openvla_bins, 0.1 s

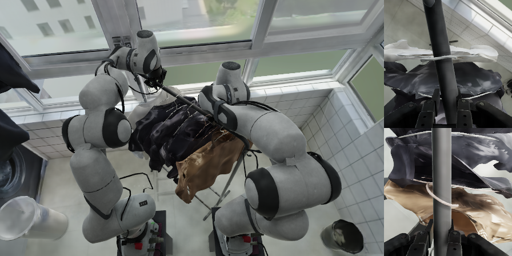R 117 -24 1088, -7 58 81, 65 -59 48, 24. L -188 -231 1228, 2 45 89, 73 -62 29, 26. Camera 2300, 0 -51 -86

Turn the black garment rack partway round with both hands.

128 128 128 128 128 128 1 128 128 128 128 128 128 0
